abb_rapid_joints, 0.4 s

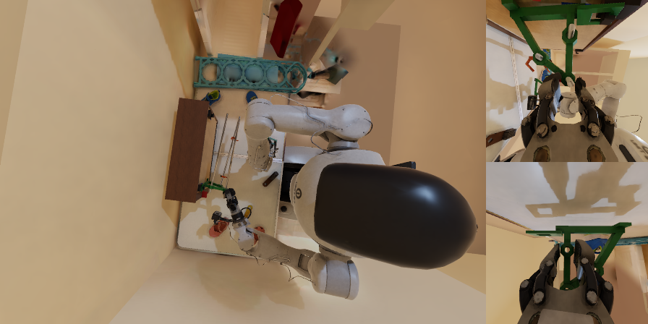R joints 10 -90 -67 -102 15 19 60, 210 -256 67, -14 -61 -78, 97 -25 3, 27. L joints 92 -72 -79 -99 -18 -2 -49, 386 59 243, 49 -87 -3, 8 1 100, 25. Camera 323 -55 1189, 1 -4 -100, -99 -12 0
T_ROB_R: MoveAbsJ [10.3,-90.4,-67.5,-102.4,14.7,19.2,60.2], vmax, fine, tool0;
T_ROB_R: g_MoveTo 26.6;
T_ROB_L: MoveAbsJ [91.6,-72.3,-79.1,-99.0,-18.2,-2.4,-48.8], vmax, fine, tool0;
T_ROB_L: g_MoveTo 25.0;

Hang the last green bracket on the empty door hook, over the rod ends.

T_ROB_R: MoveAbsJ [17.2,-74.9,-68.1,-112.6,12.8,20.7,45.9], vmax, fine, tool0;
T_ROB_R: g_MoveTo 5.0;
T_ROB_L: g_MoveTo 11.8;
